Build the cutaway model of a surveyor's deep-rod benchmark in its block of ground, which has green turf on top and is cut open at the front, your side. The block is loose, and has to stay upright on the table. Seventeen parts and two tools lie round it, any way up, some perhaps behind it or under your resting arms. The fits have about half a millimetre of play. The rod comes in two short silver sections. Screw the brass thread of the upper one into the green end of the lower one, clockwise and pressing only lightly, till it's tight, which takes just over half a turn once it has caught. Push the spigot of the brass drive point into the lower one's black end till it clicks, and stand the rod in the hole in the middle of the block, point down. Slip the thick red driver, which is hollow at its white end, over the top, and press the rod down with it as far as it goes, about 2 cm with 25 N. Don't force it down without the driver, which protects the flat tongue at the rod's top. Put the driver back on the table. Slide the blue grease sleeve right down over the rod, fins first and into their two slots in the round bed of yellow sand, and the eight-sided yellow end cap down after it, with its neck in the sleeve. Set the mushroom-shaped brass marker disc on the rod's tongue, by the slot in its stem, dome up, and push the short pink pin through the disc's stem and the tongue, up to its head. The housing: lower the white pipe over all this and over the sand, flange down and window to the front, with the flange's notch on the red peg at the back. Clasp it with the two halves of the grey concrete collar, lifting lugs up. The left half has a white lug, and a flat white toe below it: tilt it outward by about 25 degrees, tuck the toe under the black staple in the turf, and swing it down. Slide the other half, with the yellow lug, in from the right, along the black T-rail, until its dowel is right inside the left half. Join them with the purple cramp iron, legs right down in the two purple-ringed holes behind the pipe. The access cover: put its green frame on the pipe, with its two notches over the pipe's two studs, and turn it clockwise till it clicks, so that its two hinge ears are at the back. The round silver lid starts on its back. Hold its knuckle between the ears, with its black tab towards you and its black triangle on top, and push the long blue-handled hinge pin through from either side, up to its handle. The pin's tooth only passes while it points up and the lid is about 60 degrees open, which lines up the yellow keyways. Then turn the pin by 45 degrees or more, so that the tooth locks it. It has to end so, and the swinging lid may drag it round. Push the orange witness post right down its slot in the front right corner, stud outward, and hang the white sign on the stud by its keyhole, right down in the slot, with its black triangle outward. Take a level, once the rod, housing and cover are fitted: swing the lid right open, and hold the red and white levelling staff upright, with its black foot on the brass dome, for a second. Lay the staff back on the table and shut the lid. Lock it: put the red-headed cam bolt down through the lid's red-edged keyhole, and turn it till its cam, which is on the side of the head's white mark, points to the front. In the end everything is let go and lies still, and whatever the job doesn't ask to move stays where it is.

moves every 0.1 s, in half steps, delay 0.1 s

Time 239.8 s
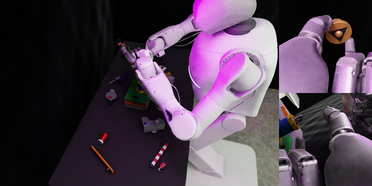C546 R506709496509483402544412519052e593669566 L477667493448446566520568571036e546686380

L503452520482494553490e472474506
L509448523481494555490e472472506
L515444523482494559490e470468506
L520440525485496563490e470466506
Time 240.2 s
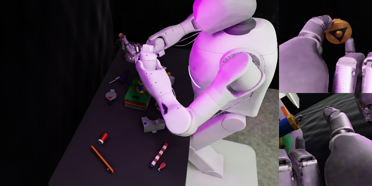C546 R506709496509483402544412519052e593669566 L478657498469439573486579560036e540680382

L527442525484498565490e472466506
L535442526485498567490e473464505
L543444527486500570490e473462505
L549450527486502570490e474460505
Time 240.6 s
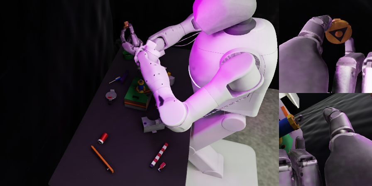C546 R506709496509483402544412519052e593669566 L485645503499439579448568551036e534673383

L557456526486504572490e475458503
L565464527486506572490e478456502
L569474526487508572490e478456502
L572486523487510574490e480454503
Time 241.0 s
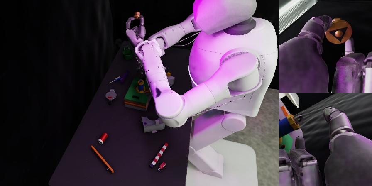C546 R506709496509483402544412519052e593669566 L497636509531456585420537548036e529664384

L574498520485512573490e482454502
L573510515484512571490e485454501
L569524511484514571490e487452501
L564536507484516571490e487452501
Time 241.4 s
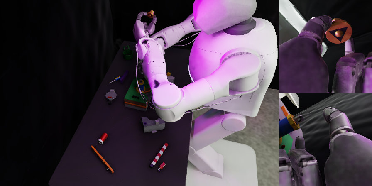C546 R506709496509483402544412519052e593669566 L515638514556495583417492555036e525653384

L555546502480518569490e489452500
L547556494479518567490e492452499
L537564488480518565490e494452498
L524570481476518564490e496454499
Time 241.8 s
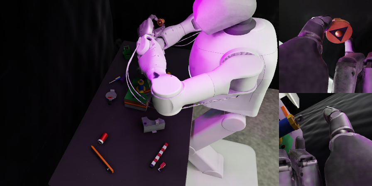C546 R506709496509483402544412519052e593669566 L525648513559532574434466567036e523644384

L514572475475518561490e499456497
L501572468475518559490e499456497
L490572464474518557490e501458496
L480570458474516552490e503460497
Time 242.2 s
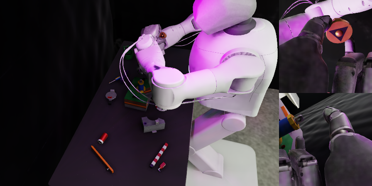C546 R506709496509483402544412519052e593669566 L527664508544569557463456582036e523635384

L472566455473514549490e504460495
L465560452473512548490e504462495
L459552450475512544490e506464496
L453546448474512541490e506466496
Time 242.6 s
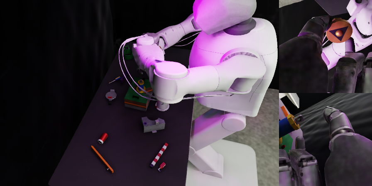C546 R506709496509483402544412519052e593669566 L521678498519591537488465593036e523627383

L452538447475510538490e506470496
L451532449476508534490e507472494
L452526452479506533490e508474497
L455520455480506529490e508476497
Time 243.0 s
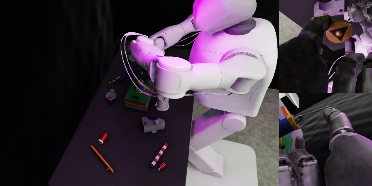C546 R506709496509483402544412519052e593669566 L511686487495598519502481598036e525621382

L458514458482506525490e506480496
L462510464483504521490e505484498
L467506468487502517490e505486498
L473504475491502514490e505488498
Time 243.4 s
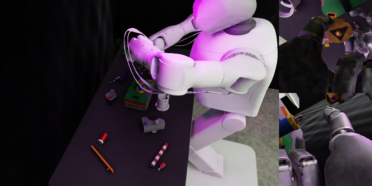C546 R506709496509483402544412519052e593669566 L503689479478597507508494600036e526617382

L481502482492502510490e503492499
L490502488496502505490e503496499
L496500494e501498498
hold
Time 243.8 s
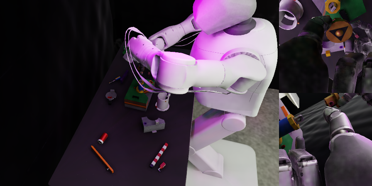C546 R506709496509483402544412519052e593669566 L499690476473596504509499600036e526616381

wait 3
L498526499e496512505
L497574501e487534512
L502584501e485540516
L504544500e493520508
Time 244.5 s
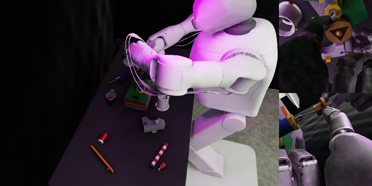C546 R506709496509483402544412519052e593669566 L499699476472596504509499600036e525619382

L502508501
hold
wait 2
L500506504500496500490
L500510504498492499490
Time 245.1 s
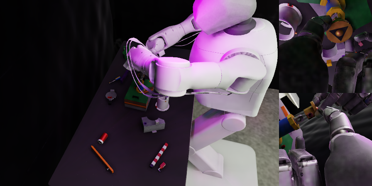C546 R506709496509483402544412519052e593669566 L499703476472596503508499600036e524621383

L503510503498494499490
L501508503
L500510500
L500508500e500488511
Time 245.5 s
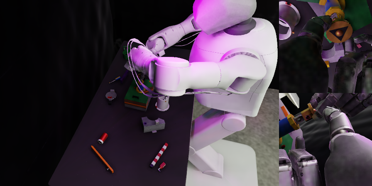C546 R506709496509483402544412519052e593669566 L499704477473596502506500600036e524622384

L500506500e500486511
L499506502
L500506500
L500506500
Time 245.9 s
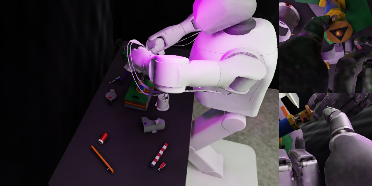C546 R506709496509483402544412519052e593669566 L499706477473596502506500600036e524621386

L500508500
L500510500
L500508500e501492509
L500504500e501488509
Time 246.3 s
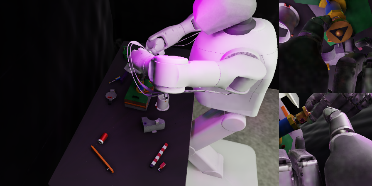C546 R506709496509483402544412519052e593669566 L499707477473596502506500600036e524621386

L500504500
L500506500
L500508500
L500508500
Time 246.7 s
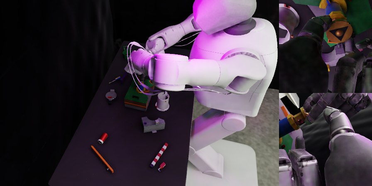C546 R506709496509483402544412519052e593669566 L499708477473596502506500600036e523620387

L500506500
hold
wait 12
L501502498500500500514
L501502498500500500507
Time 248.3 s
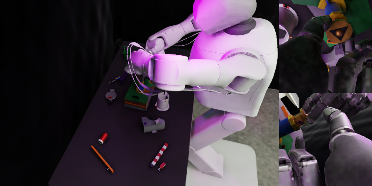C546 R506709496509483402544412519052e593669566 L499709477472596502506499600036e523621388

L501504498498500499522
L500502500498500499516
L502500501500500500509
hold
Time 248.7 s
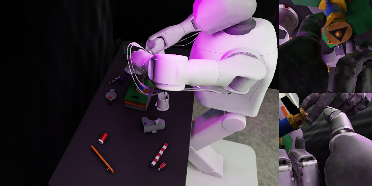C546 R506709496509483402544412519052e593669566 L499709477473596502506500600053e523620388

L501488498
L501476496
L504470495e508472497
L504470495e509470499
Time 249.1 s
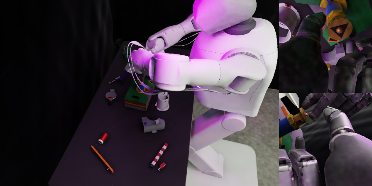C546 R506709496509483402544412519052e593669566 L500706476473596502505500600053e524619387

L503472497
L503474497
L503472497
L503472497
